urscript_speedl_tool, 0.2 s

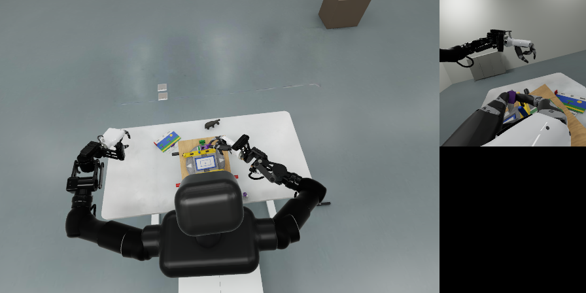R -63 931 532, -99 -5 -9, -10 25 96, 7, tips -3 148 194, -4 161 211, -20 118 166, -41 123 160, -62 131 156. L -469 973 576, 32 91 26, 13 -32 94, 32, tips 13 118 202, 14 169 216, 27 115 170, 49 119 164, 70 124 158. Camera 1151, -1 87 49, 100 1 0

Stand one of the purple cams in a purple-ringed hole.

speedl(in_tool([-0.014, 0.012, 0.017, -0.05, -0.58, -0.42]), a=5) # right
rq_move(255) # right
set_thumb([0.000, 0.000, 0.000]) # right
set_index([0.000, 0.000, 0.000]) # right
set_middle([0.000, 0.000, 0.000]) # right
set_ring([0.000, 0.000, 0.000]) # right
set_little([0.000, 0.000, 0.000]) # right
speedl(in_tool([0.066, 0.000, -0.008, -0.02, 0.21, -0.03]), a=5) # left
rq_move(175) # left
set_thumb([0.000, 0.000, 0.000]) # left
set_index([0.000, 0.000, 0.000]) # left
set_middle([0.000, 0.000, 0.000]) # left
set_ring([0.000, 0.000, 0.000]) # left
set_little([0.000, 0.000, 0.000]) # left
